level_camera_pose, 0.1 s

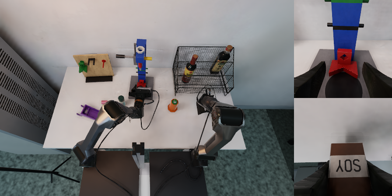R 456 902 362, 64 77 0, -1 0 100, 50. L -24 904 548, 6 26 96, 100 0 -7, 60. Camera 965, 2 89 46, 100 -2 0
R614726341564577500499500600050 L494726387506526596600500493060

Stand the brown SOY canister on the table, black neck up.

R613728341562578501499500600036 L494726387506526596600500494060
